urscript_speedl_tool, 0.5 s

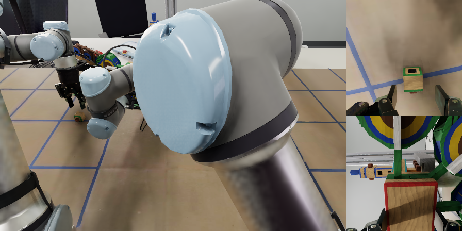R -156 400 691, 17 1 99, -1 100 -1, 63. L -410 518 642, -3 98 -18, 97 -1 -25, 54. Camera 587, 0 67 75, 100 1 0

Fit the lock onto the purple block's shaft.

speedl(in_tool([0.000, 0.000, 0.000, 0.00, 0.00, 0.00]), a=5) # right
rq_move(186) # right
speedl(in_tool([0.000, 0.001, 0.001, 0.00, -0.01, -0.01]), a=5) # left
rq_move(98) # left
